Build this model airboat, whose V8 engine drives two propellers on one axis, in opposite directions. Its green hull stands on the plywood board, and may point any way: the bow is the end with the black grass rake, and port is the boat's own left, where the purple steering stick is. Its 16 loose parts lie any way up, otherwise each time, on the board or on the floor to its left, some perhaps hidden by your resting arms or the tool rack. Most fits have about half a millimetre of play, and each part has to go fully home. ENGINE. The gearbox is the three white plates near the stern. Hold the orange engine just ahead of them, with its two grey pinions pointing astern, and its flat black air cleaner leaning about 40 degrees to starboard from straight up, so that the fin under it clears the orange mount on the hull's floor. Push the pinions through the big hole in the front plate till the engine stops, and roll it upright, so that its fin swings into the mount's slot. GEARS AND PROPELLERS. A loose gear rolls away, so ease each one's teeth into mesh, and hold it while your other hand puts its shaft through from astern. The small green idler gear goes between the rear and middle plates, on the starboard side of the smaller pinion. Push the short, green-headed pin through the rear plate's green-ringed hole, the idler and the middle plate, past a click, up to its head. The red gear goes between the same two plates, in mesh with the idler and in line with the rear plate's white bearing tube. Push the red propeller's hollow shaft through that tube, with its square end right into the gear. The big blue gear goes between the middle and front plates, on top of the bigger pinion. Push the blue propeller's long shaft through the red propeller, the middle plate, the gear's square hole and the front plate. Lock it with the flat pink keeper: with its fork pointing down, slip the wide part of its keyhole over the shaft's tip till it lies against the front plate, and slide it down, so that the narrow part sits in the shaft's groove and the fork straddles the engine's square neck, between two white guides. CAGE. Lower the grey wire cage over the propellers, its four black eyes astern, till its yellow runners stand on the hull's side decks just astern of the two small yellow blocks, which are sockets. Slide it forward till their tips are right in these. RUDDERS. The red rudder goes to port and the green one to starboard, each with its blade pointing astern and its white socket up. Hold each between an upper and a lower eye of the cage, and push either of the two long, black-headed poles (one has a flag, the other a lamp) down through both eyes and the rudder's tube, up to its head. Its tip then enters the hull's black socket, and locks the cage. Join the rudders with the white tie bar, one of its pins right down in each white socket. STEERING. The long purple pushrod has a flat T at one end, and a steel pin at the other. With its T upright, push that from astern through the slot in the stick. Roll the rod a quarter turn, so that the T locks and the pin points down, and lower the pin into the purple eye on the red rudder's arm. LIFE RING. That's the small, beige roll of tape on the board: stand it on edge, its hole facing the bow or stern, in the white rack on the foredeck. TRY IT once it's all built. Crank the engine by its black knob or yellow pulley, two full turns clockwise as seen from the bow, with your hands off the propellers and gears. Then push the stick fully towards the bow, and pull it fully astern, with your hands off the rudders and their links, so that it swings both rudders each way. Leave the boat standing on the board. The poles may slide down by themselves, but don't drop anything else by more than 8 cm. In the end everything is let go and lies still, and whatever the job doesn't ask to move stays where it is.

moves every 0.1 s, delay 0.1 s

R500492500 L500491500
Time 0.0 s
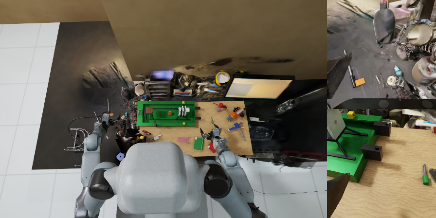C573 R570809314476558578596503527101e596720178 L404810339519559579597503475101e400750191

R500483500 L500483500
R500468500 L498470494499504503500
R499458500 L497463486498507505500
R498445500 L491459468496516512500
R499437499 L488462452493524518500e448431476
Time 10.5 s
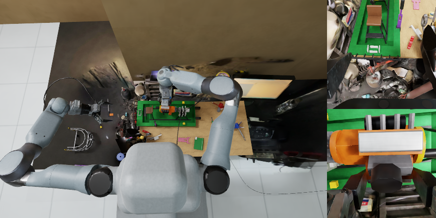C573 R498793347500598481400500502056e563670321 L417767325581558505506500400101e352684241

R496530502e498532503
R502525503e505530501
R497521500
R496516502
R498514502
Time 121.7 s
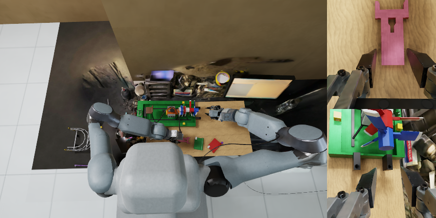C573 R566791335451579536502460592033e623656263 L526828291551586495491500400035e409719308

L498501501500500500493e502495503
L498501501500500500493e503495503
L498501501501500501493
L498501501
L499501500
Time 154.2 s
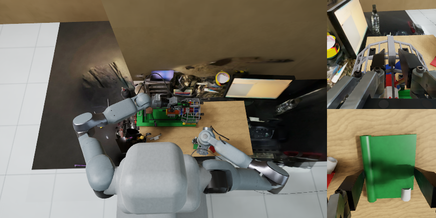C573 R559829284501600500402501518064e622721231 L537770339597524499499500400017e390726292

L466491491499487497500
L451497480497483496500
L444493475498480495500
L438493473498478495500e453488427
L438492472497477495500e460482427
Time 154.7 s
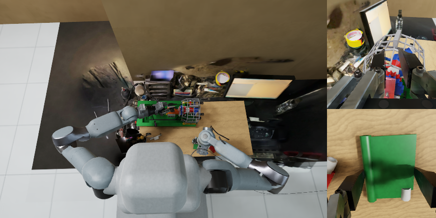C573 R559829284501600500402501518064e622721231 L513766336594519529530498405017e370721272

L438491473497477494500
L438492473497478494500
L445495476497480496500
L453497479497482497500
L468497484498488497500
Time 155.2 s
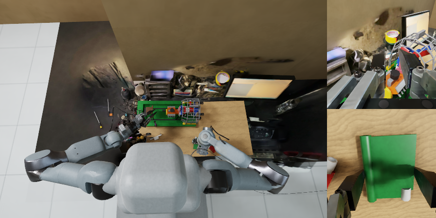C573 R559829284501600500402501518064e622721231 L481762327575512564566492425017e355707244

L479500488498492498500
L490500494499496499500
L498502496
hold
hold
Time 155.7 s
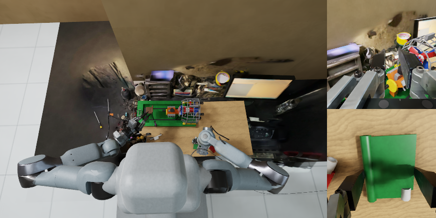C573 R559829284501600500402501518064e623720231 L473761324569512572572489432017e353701239

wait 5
R501491500
R501481500
R487468508503500506490
R475461513504499511490
R458462522507499518490
R443465528509500525490
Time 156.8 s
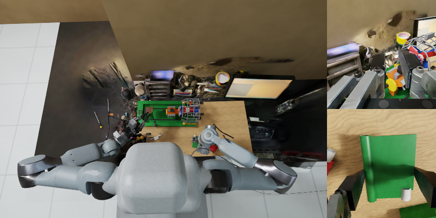C573 R553816287491599504402490518064e626713233 L473761324569512572572488432017e353701239

R441464528510501526490
R443463529510501525490
R444461530512501525490
R446460533514502524490
R449458533516502522490
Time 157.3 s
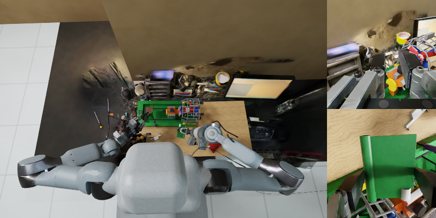C573 R523798303448582524418444512064e627708231 L473761324569512572572488432017e353701239

R450455536519503522490
R454454537521504519490
R457454537523505517490
R457451536525506516490
R458451535526506515490
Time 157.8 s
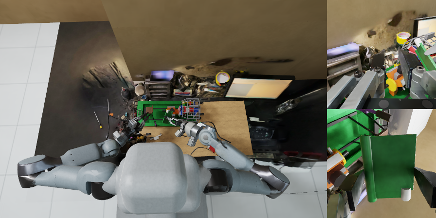C573 R499775324428544554442420488064e620724226 L473761324569512572572488432017e353701239

R460459529525505511490
R463468524523504508490
R477493512513502505490
R492516504503500502490
R500517501
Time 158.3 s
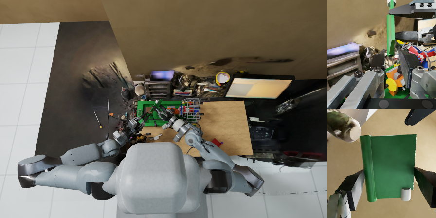C573 R483761336428511569452421462064e605745225 L473761324569512572572488432017e353701239

R500505501
R499498500
R499498500
R499498500
R499498500
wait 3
L505501506
L511502513
L517502520
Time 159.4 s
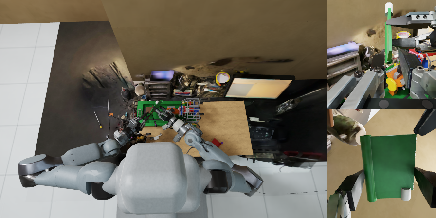C573 R483764336428511568452421462064e604745225 L475762325569512571572488432017e354703240

L519502524
L514501519
L508499513
L503500507
L501499504
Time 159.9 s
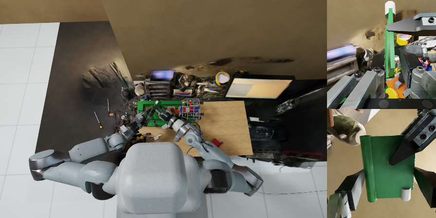C573 R483764336428511568452421462064e604745225 L482763332569512571572488432017e357712245

L499499502
L500499502
L500499502
hold
hold
L500499500501501499482
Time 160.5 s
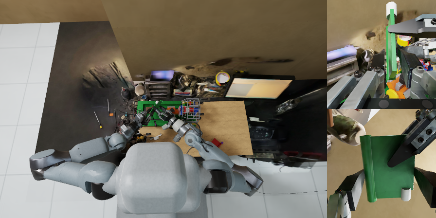C573 R483764336428511568452421462064e604745225 L482763333569512571572488432017e357712245

L500500500501501499482
L499501501500500500490
L500501500500500500494
L500501500500500500494
L500501500500500500494
R500500500500500500514
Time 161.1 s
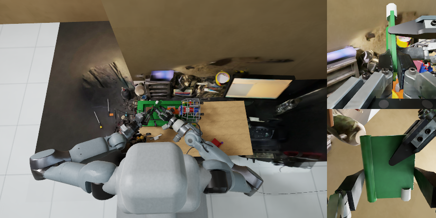C573 R483764336428511569452421462064e604745225 L482763333569511571572488432006e357712245

R500500500500500500508
R500500500500500500505
hold
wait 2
R505499496 L497499502
R510498492 L494499506
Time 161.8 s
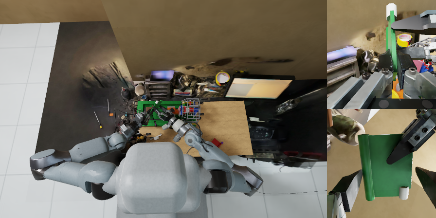C573 R483763336428511568452421462072e604745224 L482763333569511571572488432006e357712245

R508499494 L494499506
R503500498 L497499503
hold
hold
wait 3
R501499499499501502460 L500499500504501504494
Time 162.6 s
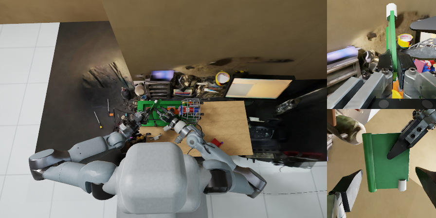C573 R485763334428511568452421462072e607742223 L481763334569511571572488432006e357712245

R502499498497501503460 L500500500507501507494
R503499496493501506460 L500500501513502514494
R504499495491501508474 L501500501519503521494
R506500492488501510486 L501499502523503525494
R507500490485501512495 L502499501526504528494
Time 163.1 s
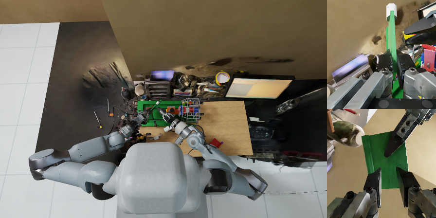C573 R487762332428511569460412473019e607741220 L481763334570511571567525430006e357711246

R508500489483502515500 L502498501526504528494
R508500488482502516500 L501498502526504528494
R508500489483502515500 L501498502527504528494
R507499490484502513500 L501498502527504528494
R506500491487501511500 L502498501524504525494e501503498
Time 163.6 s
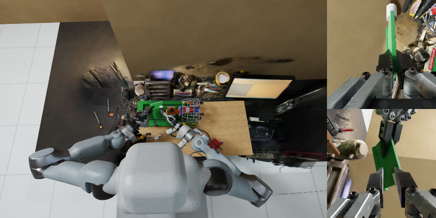C573 R491762326428512568487401504016e609737214 L481764335570512571531584455006e357711247

R505500493490501509500 L502498501521503523494e501503498
R504501495493501506500 L500499501515502516494
R502500496495500504500 L501498500510501510494
R500500498498500502500 L500500501505500505494
hold
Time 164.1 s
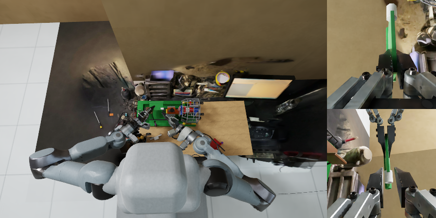C573 R493762324427512567500402518016e610734211 L481764335569512572501598483006e357712247

hold
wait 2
R493502504
R487504510
R481504516
R478505520
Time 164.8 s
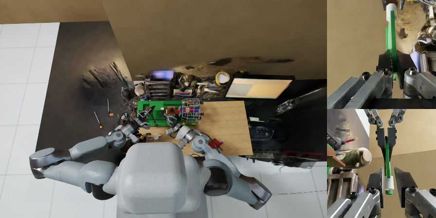C573 R489763326427512567500402518016e607738212 L482763335569512572500599483006e357712247

R484503516
R490502511
R496502505
R499501502
hold
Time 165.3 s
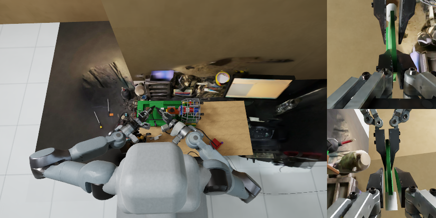C573 R483764331427512567501402518016e601746217 L482763335569512572501599483006e357712247

hold
R500501501499499500483
R500500500499499500483
R500500500500499500492
R501500500500500500495
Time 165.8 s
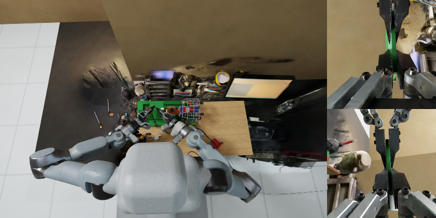C573 R483764332427512567501402519005e601746217 L482764335569512571500599483006e357712247

R501500500500500500495
R500500500500500500495
L500499500500500500514
L500499500500500500508
L500500500500500500505
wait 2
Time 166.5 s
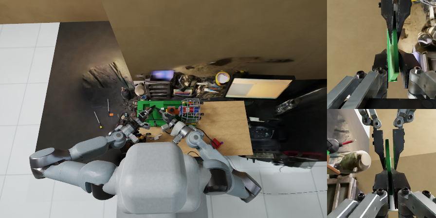C573 R483764332427512567501402519005e601746217 L482763335569512571501599483014e357711247

hold
R504501504 L494500493
R508502508 L488499487
R510502511 L487500483
R510501511 L488499483
R506500507 L494500489
R502499503 L499500496
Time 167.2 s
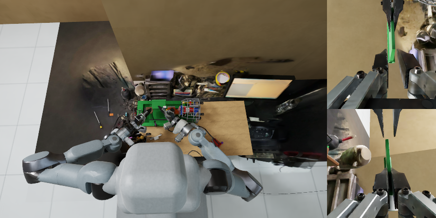C573 R487765335427512567500402519005e602746218 L476763330569512572500599484013e355706243

L501499498
L501500499
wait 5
R506499502503499497495 L493506501500500503513
R513499505506498493495 L485512503499501506513
R527499512512496486495 L468523509498501513509
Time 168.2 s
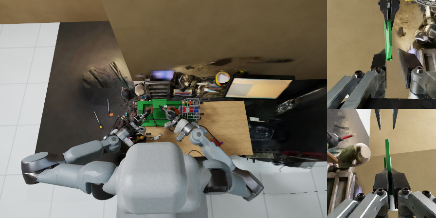C573 R488765336426513566497401516005e605743220 L474764329569514571498599483020e354704241

R537500516516495481495 L457529513499501518500
R551501522519494476495 L445534517499502521500
R557501524522493472495 L440538518497503523500
R564502528523492471495 L436540520498502524500
R565503527522491471495 L438538519498502523500
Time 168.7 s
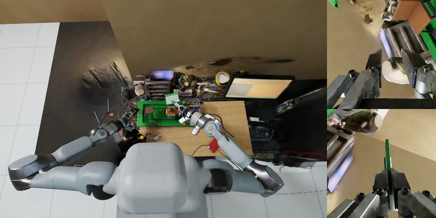C573 R511764345425522563458411481005e619726227 L450782335563540566464591480025e352694237

R568506529522492471495 L438542515498501523500
R567507528522491472495 L437542515499502524500
R565513526521490473495 L439546511498502523500
R564517525520489474495 L440546511498502523500
R564526519518485475495 L440548509497502523500
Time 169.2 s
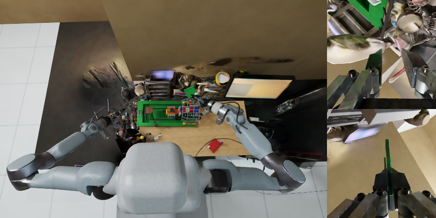C573 R543767357428535560431458441005e628707234 L420804341544565562428567481025e352694238

R565534514516483475495 L440548509497501522500
R561543505510480477495 L442551508497501522500e505525509
R554549495505476479495 L444553507496501522500e507530511
R542548487501474484495 L448557506494501521500
R531545480498473488495 L452560506493502521500
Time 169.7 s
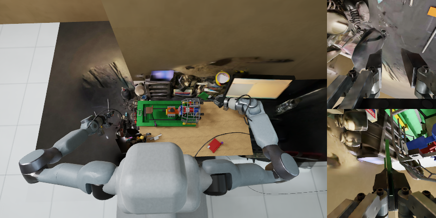C573 R570786356425556537455499411005e626713243 L392831345517581556407531482025e355705244

R519536482497479492495 L460556505493502519500
R514528486496485495495 L465550504493501516500
R507522491498491497495 L474535506495500512500
R503519498e499496512 L480523506497500509500
R501512499e502492507 L488510504499500504500
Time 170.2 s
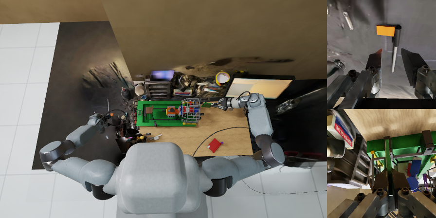C573 R577802349425565511484499401005e620721256 L377855347495588546401502484025e362720255

R503506497 L494503502e502505498
R502501499 L497499501
hold
hold
hold
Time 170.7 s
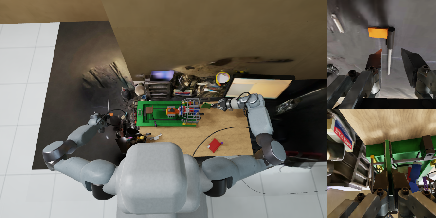C573 R577804348425565511484498401005e621720257 L375857348493589546401500484025e364723256

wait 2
L498506505500500501500
L498513509500500502500
L498521513
L496525513
L493520509
L493513506
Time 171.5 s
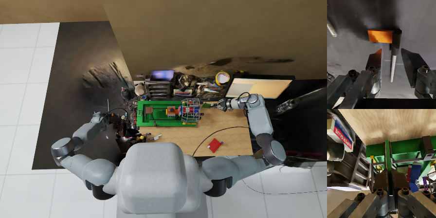C573 R577804348425565511484498401005e621720257 L375865353492589546401499484025e369729260

L495506503
L498502501
hold
hold
hold
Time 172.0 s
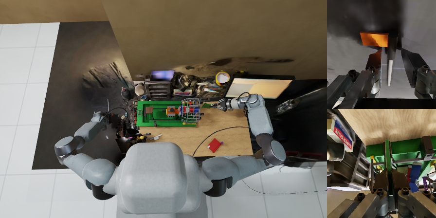C573 R577804348425565511484498401005e621720257 L373867354491588546401498484025e371732262

L500500500500500500474
L500500500500500500474
L500500500500500500484
L500500500500500500490
L500500500500500500490
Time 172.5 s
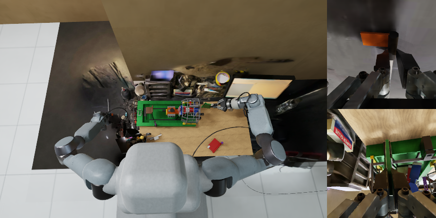C573 R577804348425565511484498401005e621720257 L373867354491588546401498484010e371731262

L500500500500500500490
L500491501
L499481501
L502464501
L507453501499499499490
L515440503499498497490
L521431504498498495490
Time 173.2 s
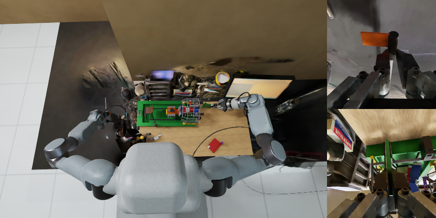C573 R577804348425565511484498401005e621720257 L373852353490589544402498482010e364722258

L522427504498498495490
L522426505499498495490
L527428503498498495490
L528429503497497495490e493482489
L537432505497497494490e497490496
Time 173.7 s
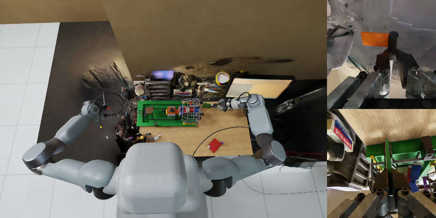C573 R577804348425565511484498401005e621720257 L382817352495593537403504475010e356706251

L540435505497496493490
L547440505495496493490
L548442506495495493490
L551444507496495492490
L549444506495494492490
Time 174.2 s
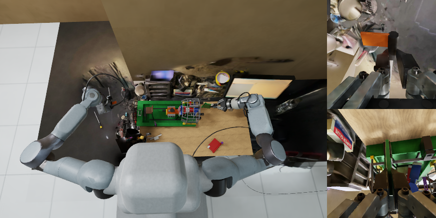C573 R577804348425565511484498401005e621720257 L404787353504596527408513464010e357704256

L550445506495494492490
L550446507495494492490
L553451505494493491490e514489540
L556455506493492490490e514472541
L558463506491491490490
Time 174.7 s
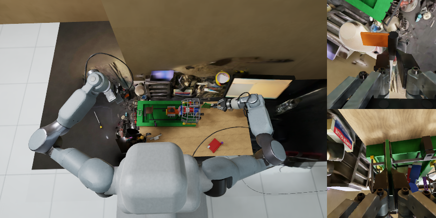C573 R577804348425565511484498401005e621720257 L432761353517597515417523450010e364703273

L559469506490490490490
L564475504489489488490e523485537
L565478505489488488490
L565481505489488487490
L567481504489489486490
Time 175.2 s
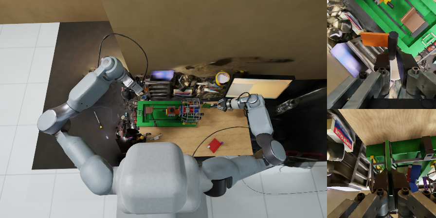C573 R577804348425565511484498401005e621720257 L466747354536593501434527430010e375695293

L567481504489489487490e526495526
L568482504489489487490e526493524
L565485504489489488490
L567488501488489487490
L569492498489489487490
